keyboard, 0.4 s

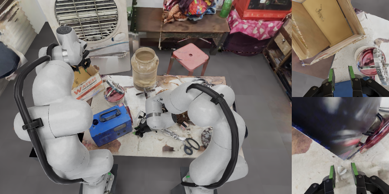R -46 1146 474, -67 74 5, 29 20 94, 38. L -382 835 747, -7 98 16, 92 0 39, 34. Camera 1170, 2 83 55, 100 -2 0

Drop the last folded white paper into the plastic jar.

R> x1
